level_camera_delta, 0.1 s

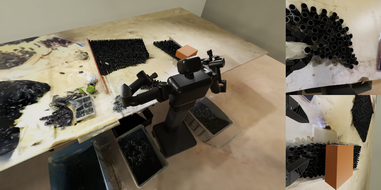R 657 925 1187, -54 58 60, 73 -2 68, 94. L 96 1018 845, 36 91 19, 48 0 -88, 28. Camera 1064, 0 80 60, 100 0 0

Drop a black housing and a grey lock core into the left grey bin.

L500502500500500500499
